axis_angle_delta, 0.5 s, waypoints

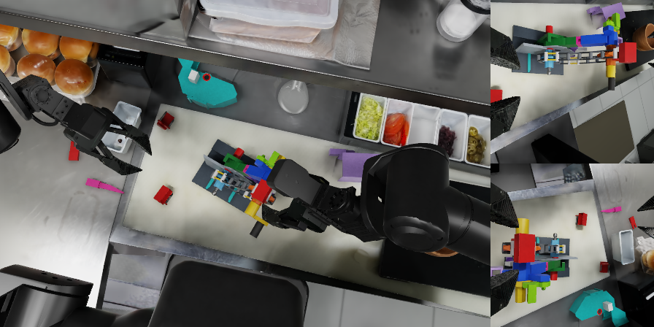R 296 -32 313, 17 50 -85, 96 -27 3, 55. L 307 252 282, -15 -62 -77, -96 28 -5, 36. Camera 153 -9 1110, 23 6 -97, 23 -97 0

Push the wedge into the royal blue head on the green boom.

right position: 3.6 -0.7 -0.3; rotation: 0.98 0.09 -0.17 5.5; gripper: 5.6
left position: 0.0 0.0 0.0; rotation: 0.51 0.62 -0.59 0.1; gripper: 3.6
